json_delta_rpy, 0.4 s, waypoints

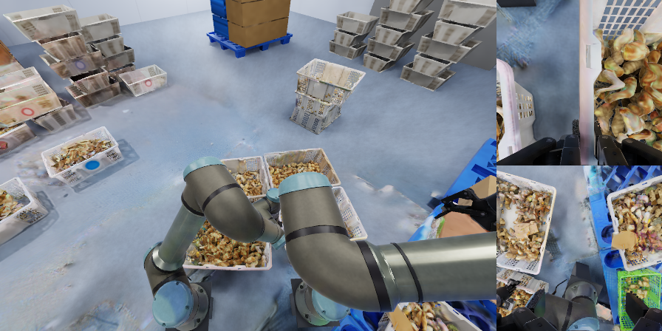R 111 -527 745, -6 19 -98, -94 -34 -1, 88. L 333 -113 173, -21 3 -98, 8 100 1, 15. Camera -41 8 1238, 63 -1 -78, -3 -100 -1

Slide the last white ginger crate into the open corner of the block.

{"right": {"position": {"x": 0.1, "y": 0.1, "z": 0.1}, "rotation": {"roll": -0.1, "pitch": 0.0, "yaw": 0.0}}, "left": {"position": {"x": 6.5, "y": -6.2, "z": 3.1}, "rotation": {"roll": -1.0, "pitch": -0.3, "yaw": 0.9}, "grip": 0.00}}
